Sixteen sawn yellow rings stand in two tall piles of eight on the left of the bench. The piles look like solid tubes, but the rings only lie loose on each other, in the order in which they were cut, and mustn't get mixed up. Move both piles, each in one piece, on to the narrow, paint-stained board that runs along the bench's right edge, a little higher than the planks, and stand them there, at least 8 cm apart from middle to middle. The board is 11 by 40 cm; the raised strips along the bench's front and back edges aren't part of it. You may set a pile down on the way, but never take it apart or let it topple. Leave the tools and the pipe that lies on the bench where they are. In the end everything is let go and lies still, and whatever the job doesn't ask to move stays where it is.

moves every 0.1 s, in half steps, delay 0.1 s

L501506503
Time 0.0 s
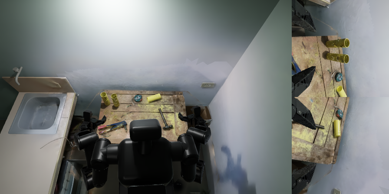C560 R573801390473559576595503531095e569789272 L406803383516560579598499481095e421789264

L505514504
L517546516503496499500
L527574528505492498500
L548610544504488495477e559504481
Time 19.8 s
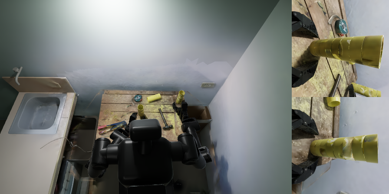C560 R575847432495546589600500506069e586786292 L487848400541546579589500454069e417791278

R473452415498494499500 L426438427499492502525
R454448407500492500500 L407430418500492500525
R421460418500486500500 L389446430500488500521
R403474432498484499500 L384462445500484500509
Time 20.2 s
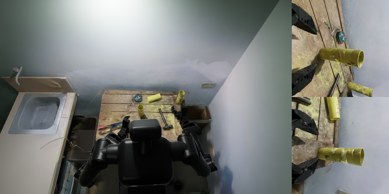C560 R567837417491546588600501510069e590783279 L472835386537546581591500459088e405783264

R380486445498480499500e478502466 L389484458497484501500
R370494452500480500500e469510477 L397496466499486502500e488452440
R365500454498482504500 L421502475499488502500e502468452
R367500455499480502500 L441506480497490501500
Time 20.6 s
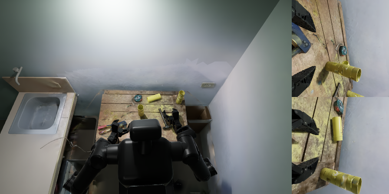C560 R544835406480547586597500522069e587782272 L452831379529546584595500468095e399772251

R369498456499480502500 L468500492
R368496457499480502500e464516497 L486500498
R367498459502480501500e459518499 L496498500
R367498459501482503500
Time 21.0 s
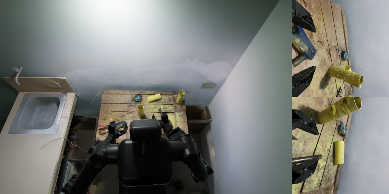C560 R519835397469547583594499535069e582785272 L446832377526547584596500471094e399769248

R385510463499484502500
R400518470499484502500
R430528479500488500500
R451530487502492501500
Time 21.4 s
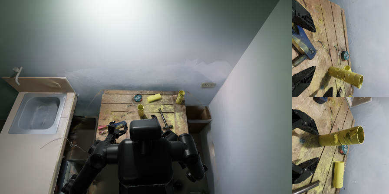C560 R498838390460547579589500545069e576787273 L446832377526547584596500471094e399769248

R476524494
R488518497
R497506503
R497502503e512500517
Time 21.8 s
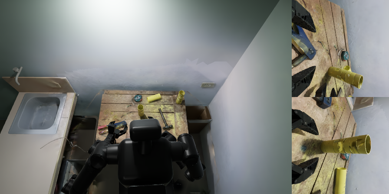C560 R493843389458547578588500547069e574788274 L446832377526547585596500471094e399769248

Re513500515
hold
hold
hold
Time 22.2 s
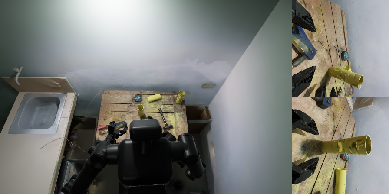C560 R492843389458546578588500548069e575789276 L446832377526547585596500471094e399769248

hold
R499502506
R497506512
R487514534500502500495
R476520553500502500495
R469520558499500502495
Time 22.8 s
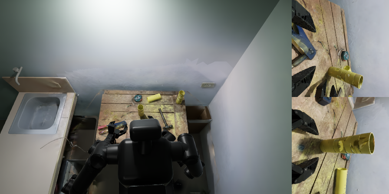C560 R492845393459547578588500547068e573790280 L446832377526547585596500471094e399769248

R469518558e476514564
R476512544502500501490e489508554
R483506532503500499495
R492504514500500500491
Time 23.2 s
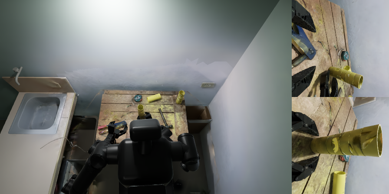C560 R487849402458547578588500547062e568792289 L446832377526547585596500471094e399769248

R493500506499500502494
R496498500499500502490e509498513
R497498501500500500490e510498511
R499498502501500498492
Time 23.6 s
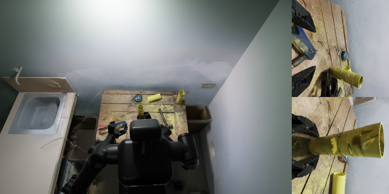C560 R486850403458547578588501547053e568793291 L446832377526547585596500471094e399769248

R500500500500500500495
hold
hold
R502498501500500500506
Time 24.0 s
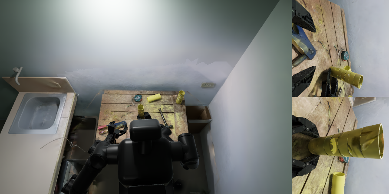C560 R486849404458547578588500547051e569793292 L446832377526547585596500471094e399769248

R502496501
R500486500
R497476501
R499470502e518496513
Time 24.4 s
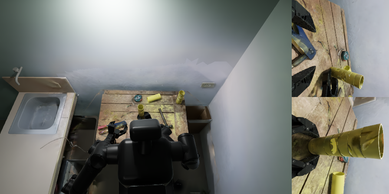C560 R486848403458547578588500547051e569792292 L446832377526547585596500471094e399769248

R502472501e522494514
R499480502
R497486501
R498494499
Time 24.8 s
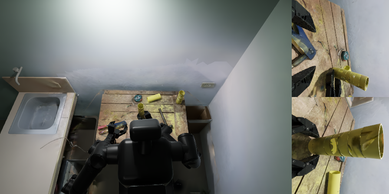C560 R486844404458547578588500547051e572792294 L446832377526547585596500471094e399769248

hold
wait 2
R498498499
R497496501500500504500
R508486501500502504500
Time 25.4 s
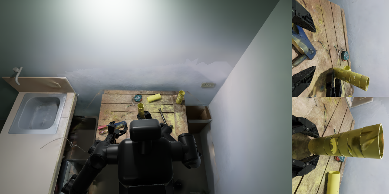C560 R486843403458547578588501547051e572792293 L446832377526547585596500471094e399769248

R522478501
R537474501500506500500
R547474504500508500500
R563484502501510498500
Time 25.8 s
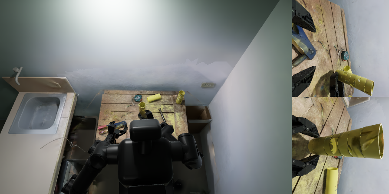C560 R490838404459546579589502545051e575791292 L446832377526547585596500471094e399769248

R577492504501510498500
R593500503499512497500
R604502503499514497500
R617502503499516497500
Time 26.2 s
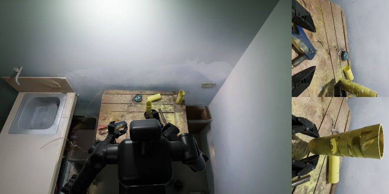C560 R505837405465546582592501538051e582788287 L446832377526547585596500471094e399769248

R631504502500518496500
R643502504501520494500
R647504501501520494500e529472452
R642504501501518494500e522476453
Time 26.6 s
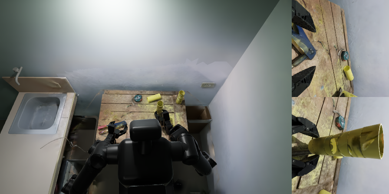C560 R530836406477547585596499527051e590782281 L446832377526547585596500471094e399769248

R636504500500518496500
R623504501500518496500
R615504499500516496500
R597508500500514500500
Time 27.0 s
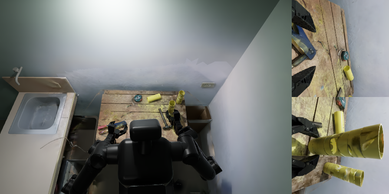C560 R555836406488547588599496515051e594778274 L446832377526547585596500471094e399769248

R588510500500512500500e498494481
R569520498500510500500e489502486
R557528500500510500500
R540536499499506502500
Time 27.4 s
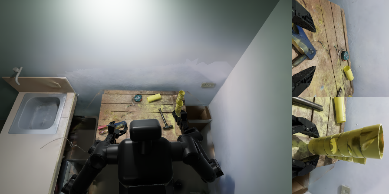C560 R571839407495547588600497508051e595777271 L446832377526547585596500471094e399769248

R530534501
R514528502500504504500
R504526502499502506500
R496520500
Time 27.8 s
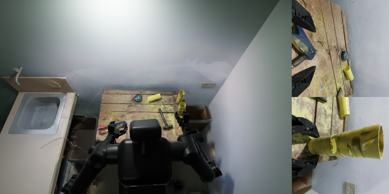C560 R575845406496547588600499506051e593778271 L446832377526547585596500471094e399769248

R500516500
R500508500
R500504500
R500504500500502500520
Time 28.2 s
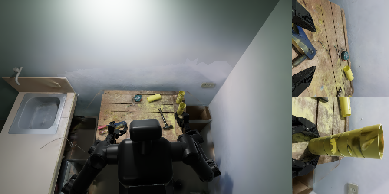C560 R575848407495547588600500506051e592779272 L446832377526547585596500471094e399769248

R500502500500502500520
R498502499500500500516
R500502500500500500508
hold
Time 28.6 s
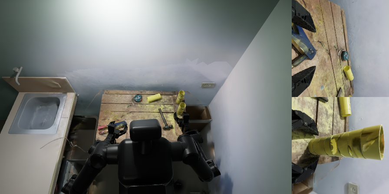C560 R575848407495547588600500505068e592779272 L446832377526547585596500471094e399769248

hold
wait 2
R500496496
R500494491
R502484470
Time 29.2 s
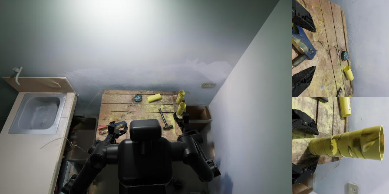C560 R575848406495547588600500505069e592779271 L446832377526547585596500471094e399769248

R507474455
R508464433498500499513
R509456423498500499513
R508462425498500499523
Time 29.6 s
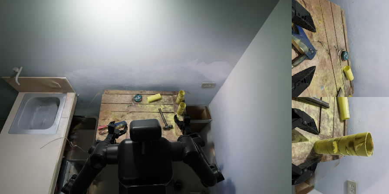C560 R575841397495546589600500505074e594773263 L446832377526547585596500471094e399769248

R506470433498500499517e500456438
R505482456498500499512e494472460
R504492476500500500506
R504498491
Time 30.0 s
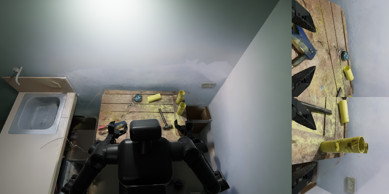C560 R575836387495547588600500505094e595766253 L446832377526547585596500471094e399769248

R503500497
hold
hold
hold
hold
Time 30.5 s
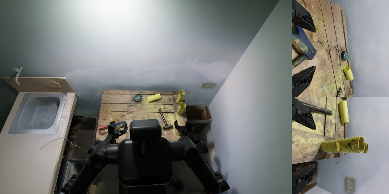C560 R576835386495546588600500505095e595765253 L446832377526547585596500471094e399769248

hold
hold
hold
hold
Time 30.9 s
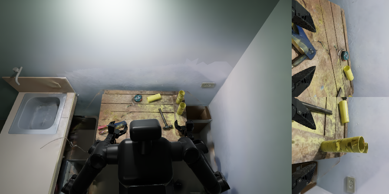C560 R576835386495546588600500505095e595765253 L446832377526547585596500471094e399769248

hold
hold
hold
hold
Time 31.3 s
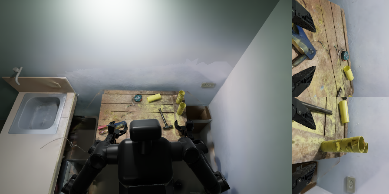C560 R576835386495546588600500505095e595765253 L446832377526547585596500471094e399769248

hold
hold
hold
hold
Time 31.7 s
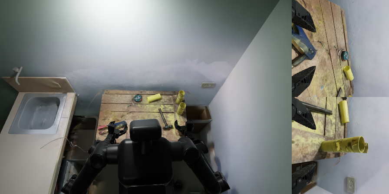C560 R576835386495546588600500505095e595765253 L446832377526547585596500471094e399769248

done
